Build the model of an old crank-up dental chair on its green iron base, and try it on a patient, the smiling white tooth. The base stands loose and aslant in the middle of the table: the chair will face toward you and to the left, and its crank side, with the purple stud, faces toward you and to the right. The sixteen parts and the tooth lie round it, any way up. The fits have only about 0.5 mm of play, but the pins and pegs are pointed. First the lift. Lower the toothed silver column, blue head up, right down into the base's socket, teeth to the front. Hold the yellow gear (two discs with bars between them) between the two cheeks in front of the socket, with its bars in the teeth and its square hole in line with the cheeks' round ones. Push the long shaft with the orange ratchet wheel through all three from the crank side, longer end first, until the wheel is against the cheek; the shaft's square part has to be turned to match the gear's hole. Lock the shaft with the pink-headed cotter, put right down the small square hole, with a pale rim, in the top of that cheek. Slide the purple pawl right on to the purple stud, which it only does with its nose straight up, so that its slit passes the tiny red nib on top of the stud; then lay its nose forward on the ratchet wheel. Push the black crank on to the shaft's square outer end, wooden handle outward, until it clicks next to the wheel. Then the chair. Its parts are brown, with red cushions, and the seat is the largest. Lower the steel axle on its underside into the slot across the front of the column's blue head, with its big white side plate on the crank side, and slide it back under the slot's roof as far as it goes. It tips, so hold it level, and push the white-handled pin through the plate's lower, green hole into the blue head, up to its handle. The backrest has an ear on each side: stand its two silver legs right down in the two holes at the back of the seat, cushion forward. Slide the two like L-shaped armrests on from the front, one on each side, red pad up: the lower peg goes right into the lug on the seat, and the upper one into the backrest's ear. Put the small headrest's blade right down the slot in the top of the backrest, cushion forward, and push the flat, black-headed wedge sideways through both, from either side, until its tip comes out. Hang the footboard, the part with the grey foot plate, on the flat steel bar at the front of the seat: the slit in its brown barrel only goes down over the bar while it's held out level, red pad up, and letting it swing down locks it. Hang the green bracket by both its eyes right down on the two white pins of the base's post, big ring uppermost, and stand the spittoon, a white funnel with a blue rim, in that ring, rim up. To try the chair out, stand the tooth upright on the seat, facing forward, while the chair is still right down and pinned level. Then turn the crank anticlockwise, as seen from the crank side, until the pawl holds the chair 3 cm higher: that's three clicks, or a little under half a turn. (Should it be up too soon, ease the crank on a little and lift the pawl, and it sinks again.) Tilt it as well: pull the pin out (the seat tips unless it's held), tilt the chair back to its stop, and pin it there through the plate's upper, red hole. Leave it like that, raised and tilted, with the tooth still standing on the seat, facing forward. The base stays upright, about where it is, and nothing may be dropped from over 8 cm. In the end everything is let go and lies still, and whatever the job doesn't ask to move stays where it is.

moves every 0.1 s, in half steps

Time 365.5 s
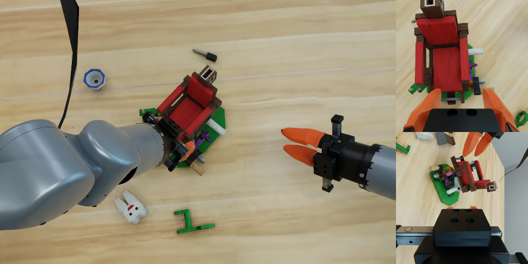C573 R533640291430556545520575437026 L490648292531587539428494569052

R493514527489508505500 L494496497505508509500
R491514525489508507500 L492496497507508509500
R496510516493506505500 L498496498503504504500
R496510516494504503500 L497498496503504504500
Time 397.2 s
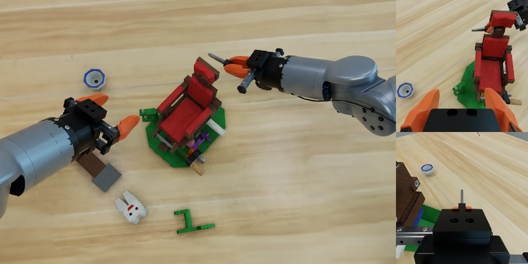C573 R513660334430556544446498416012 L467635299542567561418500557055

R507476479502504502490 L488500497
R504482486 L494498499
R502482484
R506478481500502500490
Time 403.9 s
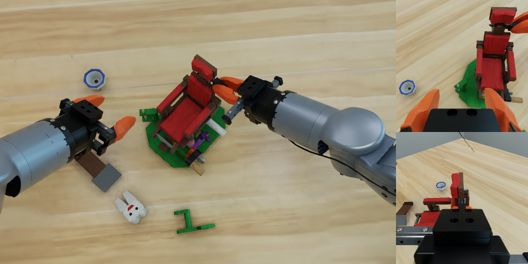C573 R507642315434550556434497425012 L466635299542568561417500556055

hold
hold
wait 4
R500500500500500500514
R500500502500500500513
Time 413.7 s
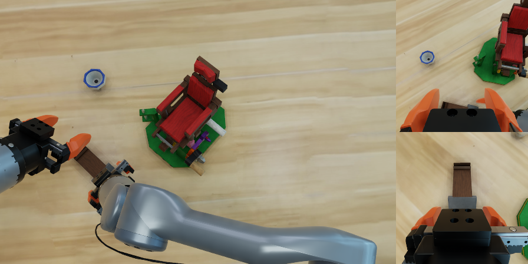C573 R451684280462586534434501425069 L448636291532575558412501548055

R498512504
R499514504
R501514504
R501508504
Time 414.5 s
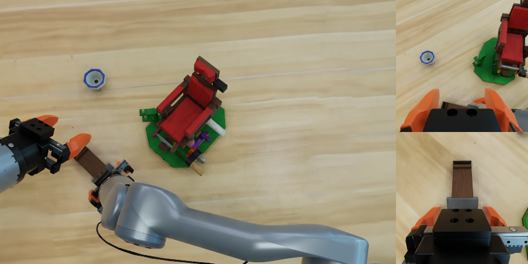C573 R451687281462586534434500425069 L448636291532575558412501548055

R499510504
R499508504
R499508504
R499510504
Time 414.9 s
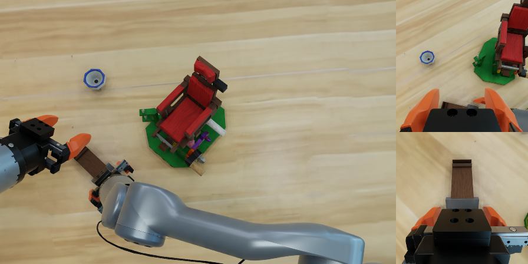C573 R450689281462586534434500425069 L448636291532575558412501548055

R498510504
R499508504
R499508504
R499506504
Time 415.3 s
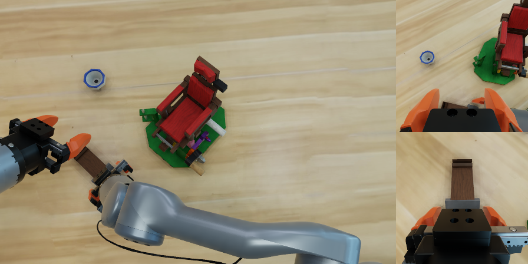C573 R450691281462586534434500425069 L448636291532575558412501548055

R502504502500498500469
R502502502502498500469
R502500502500500500482
R502500500500500500487
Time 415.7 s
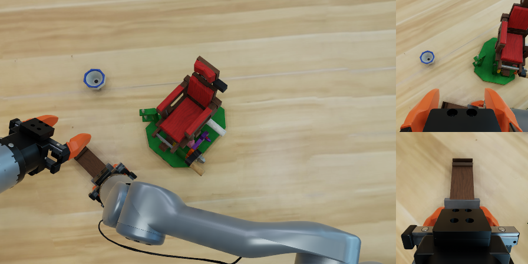C573 R450691282461586534435500424052 L448636291532575558412501548055

R502500500500500500487
R502500500500500500487
hold
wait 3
R500488502
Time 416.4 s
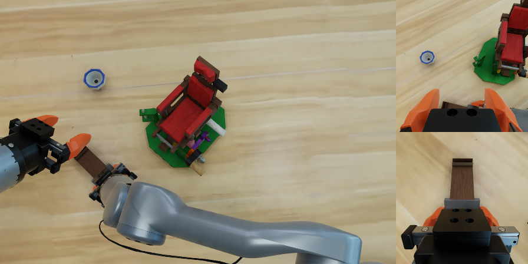C573 R450691282462586533435501424052 L448636291532575558412501548055

R500476502
R498466502
R496476499
R500478498501508510490
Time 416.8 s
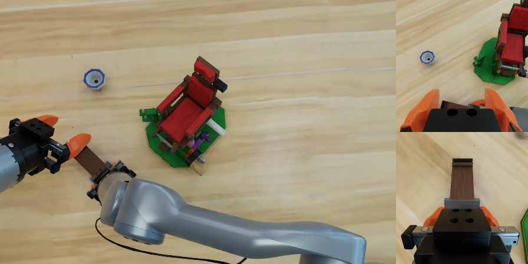C573 R450686282461585534434500425052 L448636291532575558412501548055

R506474497500516518490
R507478493500510512490
R509478491500512516490
R511476491499520526490
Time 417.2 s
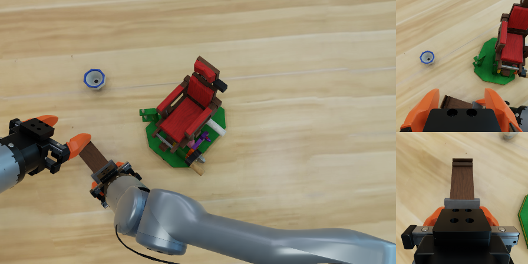C573 R452682282454580539426490433052 L448636291532575558412501548055

R509482491498512516490
R511484491498508514490 L506498499499498496500
R511476493497514522490 L514498498497496492500
R513480492498512518490 L514498498497496492500
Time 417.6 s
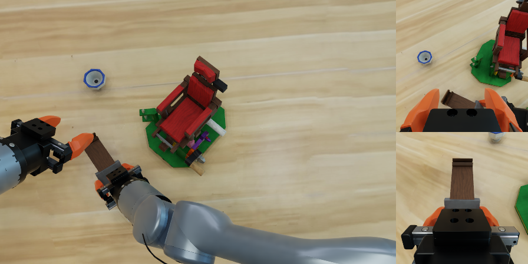C573 R454679281447574542422478441052 L449636291534574558411505546055

R513480490496510518490 L512498498496494487494
R515478492495512520490 L514498498494492483494
R515476492495512520490 L510498499494492483500
R515478490495512520490 L510498499494492481500
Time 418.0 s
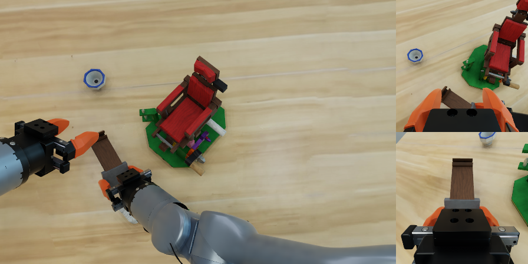C573 R458675280441567545421465449052 L453636291540572557410518541050

R515476490495512520490 L512498498494492481500
R515476490496510518490 L512498498492492481500
R511482493497506512490 L508498499496494487500
R511484493497506512490 L508500499496494487500
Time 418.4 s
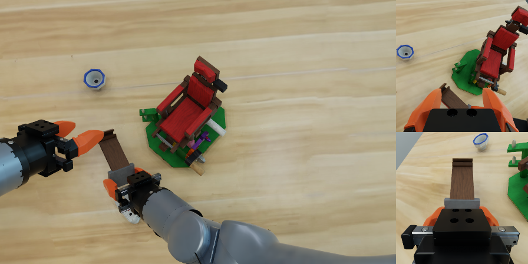C573 R461671279437562548422455456052 L455635290546569556411531535050

R513478492494508515490 L515498496492494483500
R517476490494508517490 L514498498492492483500
R513478492494508515490 L512498500494494485500
R515482492494508513490 L513500496494496485500
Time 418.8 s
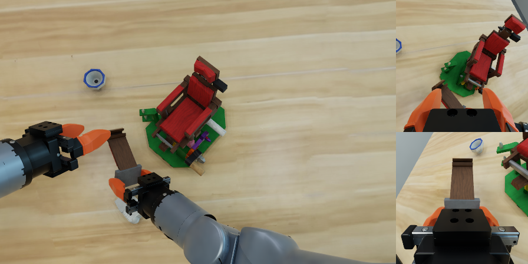C573 R464667278434557549425444464052 L458635289552566554415543529050

R515476492494508515490 L514498498492494485500
R517476492494508513490 L516498498492494485500
R515476492494506513490 L516498498492496485500
R507486493497502510490 L508504497495498491500
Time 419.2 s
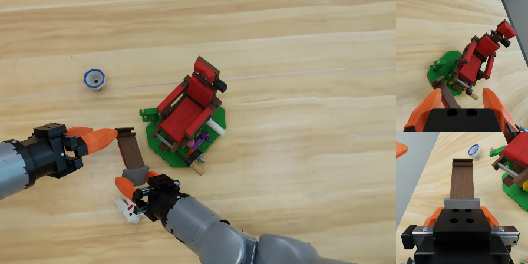C573 R467663277431552551429436470052 L462634289557563553419554523050

R509486493495504509490 L508502499495496491500
R515480492492508513490 L514500498492496487500
R517474492492508513490 L518500498492496485500
R517476490492506513490 L516502498492496487500
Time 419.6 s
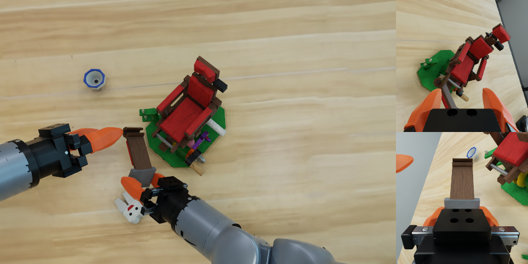C573 R471659276430549552433429478052 L465633288562559552424563518050

R511480493497504510490 L512502498493498491500
R511482493495504509490 L514500498493498489500
R513478492492506513490 L517500496492498487500
R517476492492506513490 L517502496492498487500
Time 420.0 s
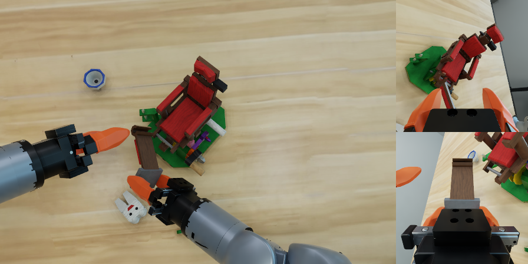C573 R474656276428546552438423484052 L468633288566556550430570513050

R517476492493506511490 L518502498492496487500
R513480494495506509490 L514504498493498489500
R513480494495506511490 L517502496493500489500
R515478492492506513490 L516502498489498489500
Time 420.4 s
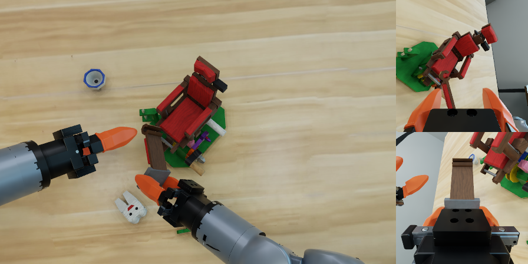C573 R478652275428543554444418491052 L472632287570552548437577508050

R517476492491506511490 L519502496489498489500
R517474492491506511490 L521500497492498487500
R515478494495506511490 L519502496491500489500
R515480494495506511490 L519502496491500489500
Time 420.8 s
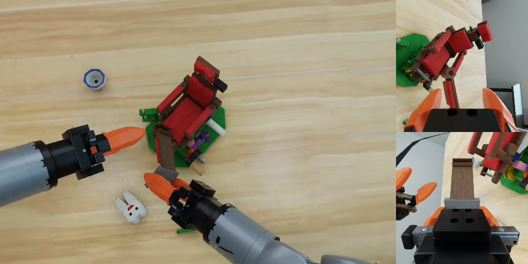C573 R481648274427541555450413499052 L476632286575549545445583502050

R515478492491506511490 L520500499492498487500
R517474494490508513490 L521504495490500487500
R517474494492508513490 L521504495490500487500
R511480493495504509490 L514504498491500491500
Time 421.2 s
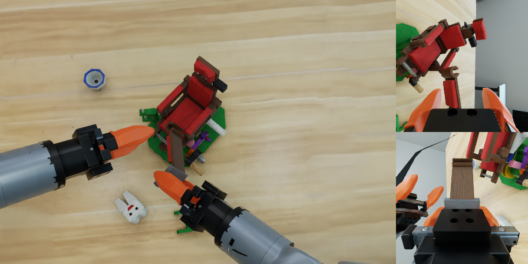C573 R485643274427538557458410507052 L480631286579544543453588496050

R513480494493506509490 L519502496489502491500
R517478494490508513490 L523500497490500487500
R515474494492506513490 L523500497490500487500
R517476496492508513490 L523504495488502486500
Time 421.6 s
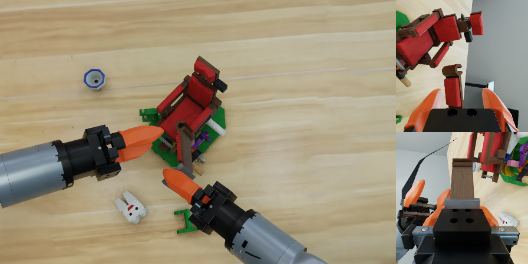C573 R489639273427536559466407515052 L484630285583539540462592489050

R511484495495504509490 L514502498493500491500
R509484495493504509490 L514506498491502491500
R513478496490508515490 L523502497486502486500
R513474496490508515490 L522504499486500486500
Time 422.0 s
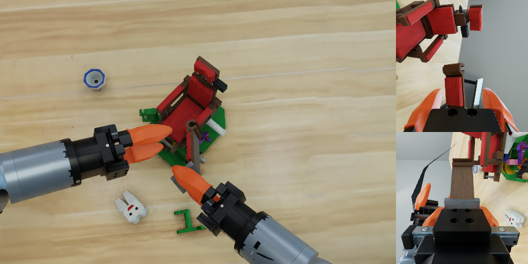C573 R492636273428533561475406522052 L488630285587534536471594482050

R511480495493506511490 L521502497489502489500
R508480497492506513490 L521506497489504489500
R508484497492506515490 L521504497488504486500
R508484497492506513490 L519506496487502488500
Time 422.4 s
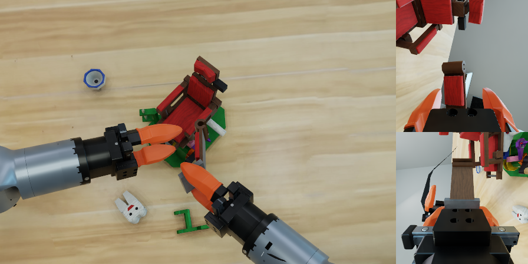C573 R494633273428530563485405529052 L492629284591527532480595475050

R508486497493506511490 L516504498489502491500
R506486499495504509490 L514504498491504491500
R504488499495504509490 L514504500491502491500
R502488498495504511490 L512506500491502493500
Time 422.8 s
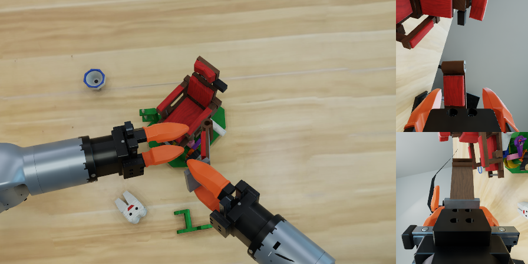C573 R495630273429528564493406534052 L495629284593522529487594469050

R502490498497502510490 L512506498493504493500
R502490498497502508490 L510504499493502493500
R502490500495504507490 L510506499493502495500
R502490498495504509490 L510504497493504495500
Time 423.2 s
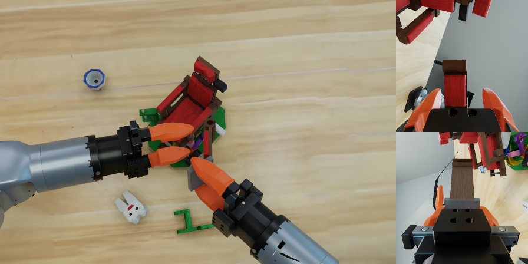C573 R496629274429526565500407537052 L497629284595519526491593465050

R500492498497502506490 L508504499497502496500
R500494498 L508504503498500498500
R500490500498500504490 L508506501496502498500
R500488502497500506490 L510502501
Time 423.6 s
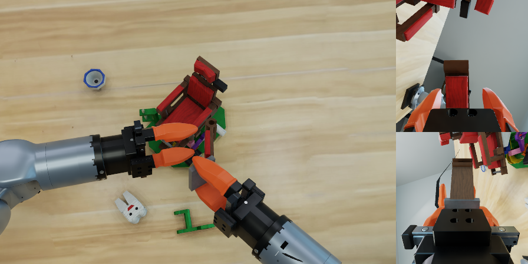C573 R496628274429525565502407538052 L499630284595517525493593463050

R499490504497502506490 L510502501496500498500
R499490504497502506490 L512500502497502496500
R499488504 L512504500
R499490504498502504490 L510504501498502498500
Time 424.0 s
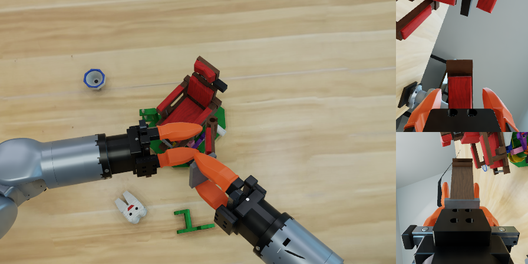C573 R497626274429525566505408539052 L500630284596515524495592462050

R500494502 L506502501
R500496500
R500496500
R498496500
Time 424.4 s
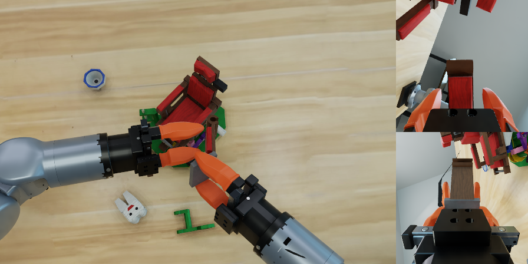C573 R497626275429524566505408540052 L501630284596515523495592462050

hold
hold
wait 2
L506500501498500500500
L512502503
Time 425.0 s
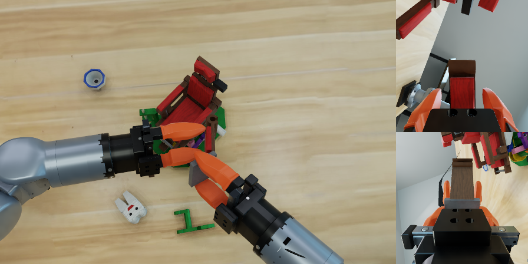C573 R497626275429524566506408540052 L502630284596515523495592461050

L515502506498498500500
L513502506
L510500503498500500500
L508500503
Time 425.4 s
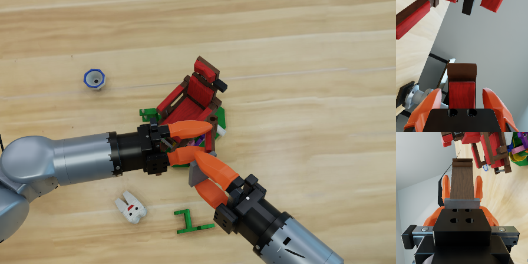C573 R497626275429524566506408540052 L504630285596515523496591459050

L508502503
L510502503
L510500503
L510500503
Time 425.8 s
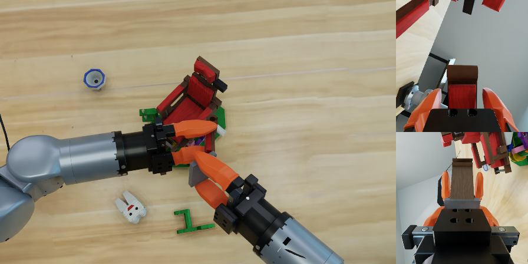C573 R497626275429524566506408540052 L506631285596515523495591459050

L508500503
L508500503
L508500503
L510502503
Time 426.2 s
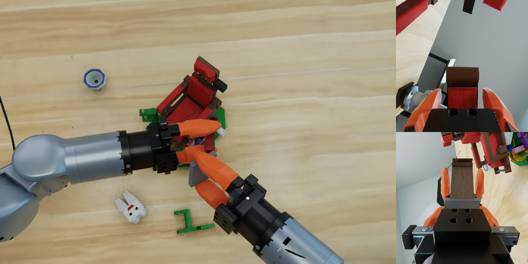C573 R497626275429524566506408540052 L508631285596515523495591459050

L510502503
L510500503
L508500503
L504500502500500500471
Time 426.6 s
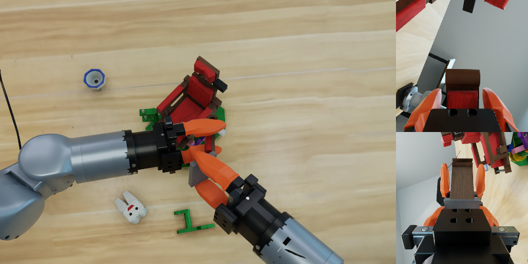C573 R497626275429524566506408540052 L509631286596515523495591459043

L500500502500500500472
L500500502500500500485
L500500502500500500487
L500500502500500500487
L500500500500500500487
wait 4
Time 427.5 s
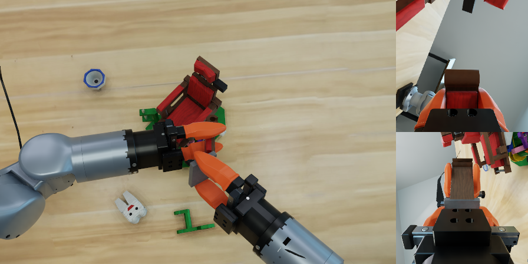C573 R497626275429524566506408540052 L509631286596515523495591459035

R500500500500500500514
R500500502500500500513
R509498493500500500509
R518494486
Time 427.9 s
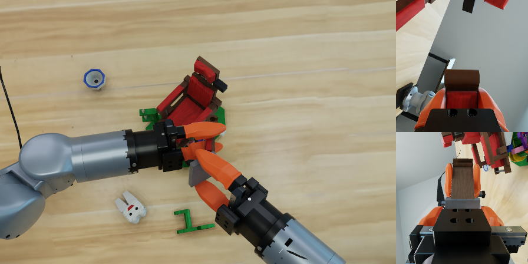C573 R498625274429524566506408540063 L509631286596515523495591459035

R516494482
R516494482
R520496482501500496500
R520494484
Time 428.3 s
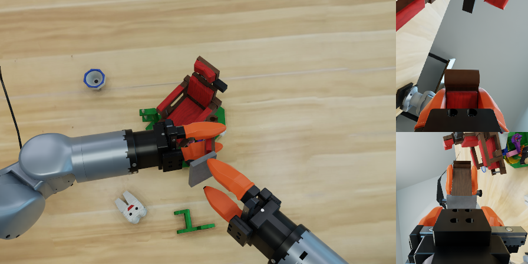C573 R502624271430525566504408540063 L509631286596515523495591459035

R521494491503498490500 L488500498501500506490
R529500498505498480500 L476500497503498510490
R520496501504498486500 L480488499503498506490
R518496504503498492500 L488494498503500506490
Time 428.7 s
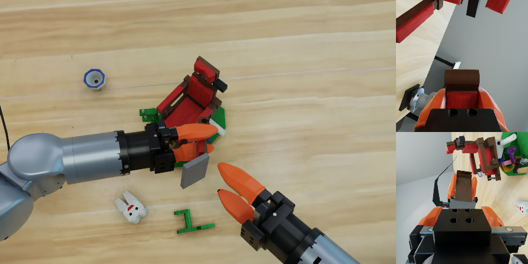C573 R506625270431531566494407537063 L506632285595521524490591459035

R525506507502500488500 L490496501505500509490
R529506510502500486500 L488496500505500511490
R527502509502500488500 L488494500507500511490
R529504510502500488500 L488494500507500511490
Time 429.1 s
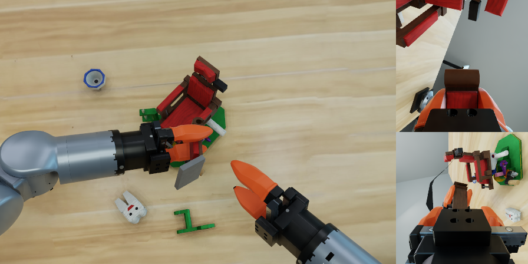C573 R512626271434537566485408536063 L503633285593529524482591462035

R527504509499500490500 L490496501505500509490
R527504511499500492500 L492496501505500509490
R529504512499500492500 L492498501505502509490
R531508512499500492500 L492496501505502509490
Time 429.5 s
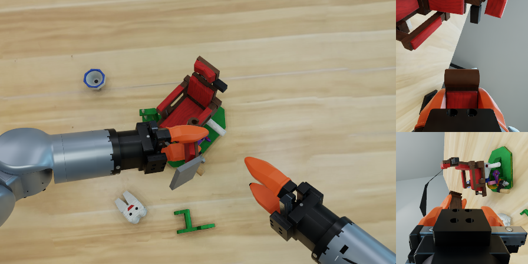C573 R517628273437542565478410537063 L501634285590535524474590465035

R529506512499500492500 L490498501505500509490
R529508510499502490500 L490496501507500509490
R525504509499502492500 L492498501505502509490
R525504511499500494500 L494498501505502509490
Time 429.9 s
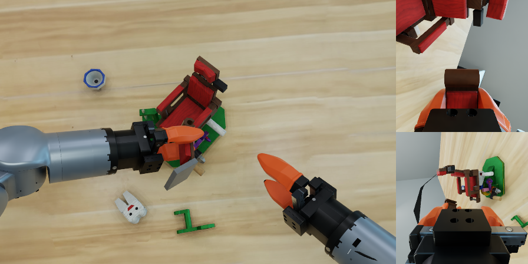C573 R522629274439547564472412538063 L499635285588541525467589468035

R527506511499500494500 L490500501507502511490
R531508512497502492500 L490500501508502513490
R531510512497502492500 L490500501508502513490
R529506512497502492500 L492500499507504511490
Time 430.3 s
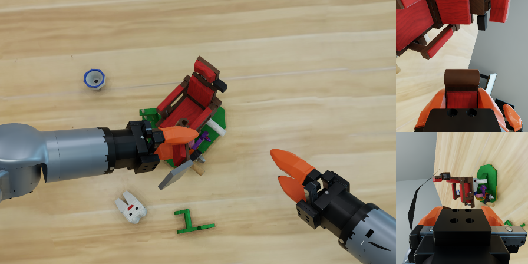C573 R528631276443552564467414540063 L497636285584548526458587473035

R519504508499502494500 L496498499505502507490
R517500508498502498500 L490502503509504511490
R525506509497502496500 L484508500511508522490
R525504509 L485506504510506519490
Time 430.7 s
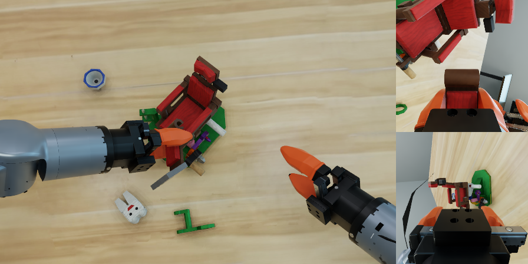C573 R532632278445555563464416541063 L493638286578557526447582480035

R513500506 L488506502512510520490
R506502503 L482514502515512526490
L490508503510508515490
L492510501510510515490
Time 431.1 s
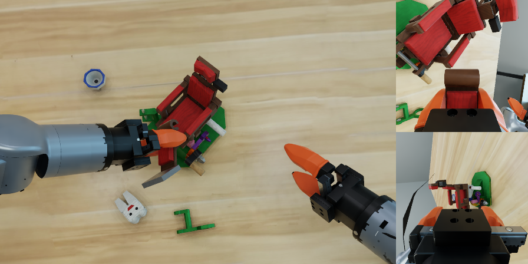C573 R533632278445555563465416542063 L490641286571566526434575491035

L484520502513514526490
L494510503508510517490
L494510503508512515490
L485520504513518524490
